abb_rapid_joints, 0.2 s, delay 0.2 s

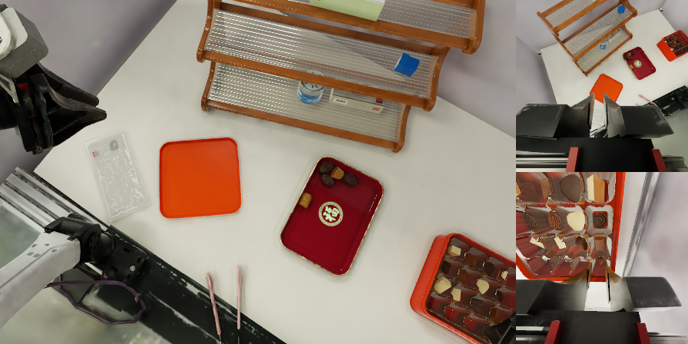R joints -32 99 65 -39 -12 -34, 294 -474 59, 35 3 -94, 5 -100 -2, 27. L joints 15 54 88 -71 36 24, 207 283 372, 80 -36 -48, -40 -92 1, 20. Camera 150 -1 762, 24 14 -96, 53 -85 1
T_ROB_R: MoveAbsJ [-31.5,99.1,64.8,-39.4,-12.2,-34.4], vmax, fine, tool0;
T_ROB_R: g_MoveTo 27.2;
T_ROB_L: MoveAbsJ [15.2,53.9,88.0,-71.3,36.2,23.9], vmax, fine, tool0;
T_ROB_L: g_MoveTo 20.0;

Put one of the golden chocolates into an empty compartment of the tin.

T_ROB_R: MoveAbsJ [-25.8,93.2,71.1,-51.2,-12.1,-34.2], vmax, fine, tool0;
T_ROB_R: g_MoveTo 26.4;
T_ROB_L: g_MoveTo 19.8;
